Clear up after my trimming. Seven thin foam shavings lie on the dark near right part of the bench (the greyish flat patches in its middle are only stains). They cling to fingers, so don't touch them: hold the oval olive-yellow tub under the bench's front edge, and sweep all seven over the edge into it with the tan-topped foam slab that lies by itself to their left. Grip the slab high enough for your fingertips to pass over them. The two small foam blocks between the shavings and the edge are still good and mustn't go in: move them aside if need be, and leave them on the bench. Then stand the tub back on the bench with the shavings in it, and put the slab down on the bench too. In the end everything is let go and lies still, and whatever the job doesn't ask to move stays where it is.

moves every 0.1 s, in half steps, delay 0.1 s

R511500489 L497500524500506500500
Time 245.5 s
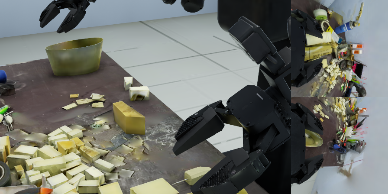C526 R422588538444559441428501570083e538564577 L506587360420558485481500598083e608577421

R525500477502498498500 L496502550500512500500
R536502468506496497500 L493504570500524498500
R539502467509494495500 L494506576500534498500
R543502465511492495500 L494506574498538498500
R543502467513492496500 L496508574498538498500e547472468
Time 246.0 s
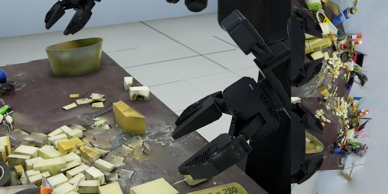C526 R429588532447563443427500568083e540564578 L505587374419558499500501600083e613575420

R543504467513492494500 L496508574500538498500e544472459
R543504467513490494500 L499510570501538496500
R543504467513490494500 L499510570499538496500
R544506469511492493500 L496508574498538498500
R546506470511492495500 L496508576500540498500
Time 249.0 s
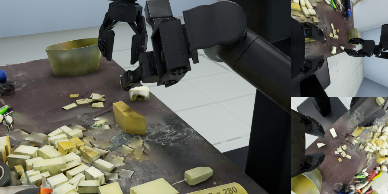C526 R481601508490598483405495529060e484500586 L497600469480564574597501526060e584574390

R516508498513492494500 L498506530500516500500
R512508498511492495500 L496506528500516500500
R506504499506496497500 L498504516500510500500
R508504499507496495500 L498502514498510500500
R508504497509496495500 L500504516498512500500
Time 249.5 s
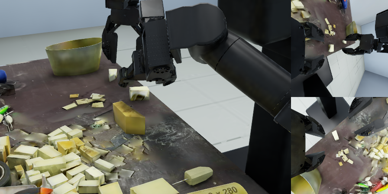C526 R484603508495600492403497523060e474490574 L497601475489564576599501514060e577574391

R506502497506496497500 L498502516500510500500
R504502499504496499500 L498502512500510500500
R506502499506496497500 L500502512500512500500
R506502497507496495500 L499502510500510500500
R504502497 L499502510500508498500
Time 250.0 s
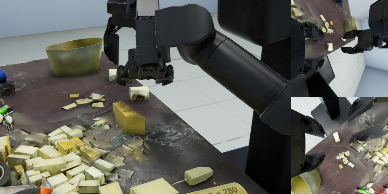C526 R486603508499600498402499519060e470486566 L497602478496564576600501505060e572574391

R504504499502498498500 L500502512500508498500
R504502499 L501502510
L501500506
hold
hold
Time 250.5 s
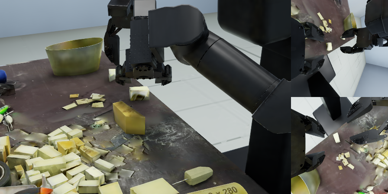C526 R487603507500600500402500518060e469486564 L497602479499564577600500501060e569574392

hold
R490486513500502502500 L499502506500500500511
R478470527498506504500 L499504510500500500511
R471460537493510505500 L496506516500498500509
R467460538491512509500 L494508517500496500505
R467466538489514511485 L495508520500494500500
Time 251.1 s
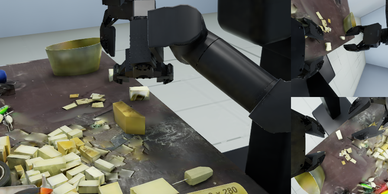C526 R483598513497600497403498523060e477490575 L496602482499564577600500501070e568575393

R467472536489516511485 L497510520500494500500
R467480534487516508487 L497508522500494500500
R464484532487516510494 L497508522500494500500
R462488529487516510500 L497508522500494500500
R465492536489516511500 L499508522
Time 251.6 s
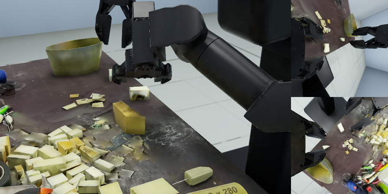C526 R475592523488599488407493537046e498520594 L495605486495565576600500507071e568576397

R469492538491516511500 L499510522502496500500
R477496537491516511500 L497514520
R478496533491516511500 L500518518
R482496530491514509500 L498518516
R482498528491514509500 L498520512
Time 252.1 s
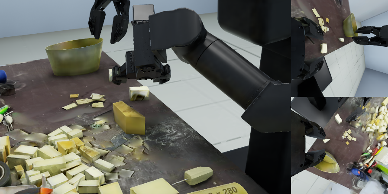C526 R467591531477596481414489550045e517525600 L494607491493564576600501509071e568578400

R485498524489514509500 L501520510
R487498521489516509500e576504504 L501522510
R488498519491516511500e574482506 L501522510
R489500523491516509500 L501522508
R493502519489514509500 L501522508e499498496
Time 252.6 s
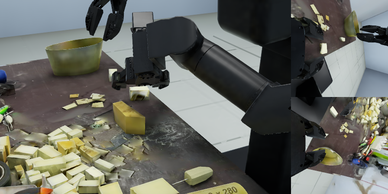C526 R462591537466591477423487563045e535527601 L493612493493564576600501509071e569578402

R492500513491514509500 L501520506e497498496
R497500510491514507500e553474499 L502518502
R493500507491510507500e538464501 L500514502
R498504516496508503500 L500512502
R501504508 L500506502500500500460
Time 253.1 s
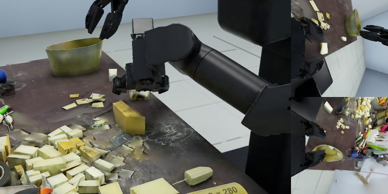C526 R459591540457586473431488572045e548524600 L493616494493564576600500509071e569578401

L502502502500500500460
L502502502500500500464
L502502502500500500481
L500500502500500500483
L500500502500500500483
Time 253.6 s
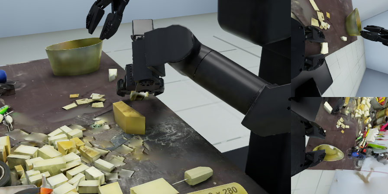C526 R459591541456586473432488573045e550524600 L494616494493564576600500509048e569578401

L500502500500500500483
L500494500
L500488500
Re496484503 L500484500
Re495482505 L498486500
L498488500
L498488500
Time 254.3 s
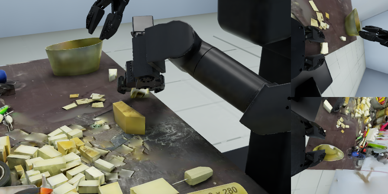C526 R459591541456586474433488573045e550522600 L494614494493564576600500509048e568578401

L498486500
L498488500e491494491
L498494500e491496491
L498500500
L500500500
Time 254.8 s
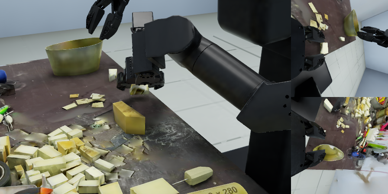C526 R459591541456586474432488573045e550522600 L494612495493564576600500509048e567577400

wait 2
L508500483500494500490
L518500468500488500490
L525502459500476498490
L525502459500468500490
L527502459500464500490
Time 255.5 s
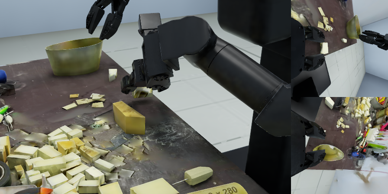C526 R459591541456586474432488573045e550522600 L496612489484564575598501521048e576577398

L530502457500464498490
L531504460502476498490
L529510461502484498490
L520522470500492498490
L514530482
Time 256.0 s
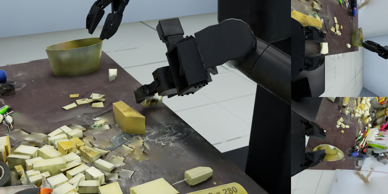C526 R459591541456586474432488573045e550522600 L502613479468564570591500541048e594576397

L505524491
L503514494498498500515
L500502498500500500515
L502502498500500500512
L502502498500500500506
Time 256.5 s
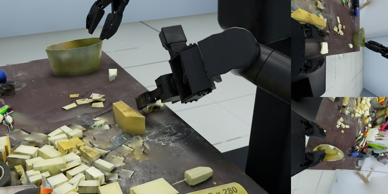C526 R459591541456586474432488573045e549522600 L503616477468564570591500542058e597575396

hold
hold
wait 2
L500486498
L500468500
L500460502
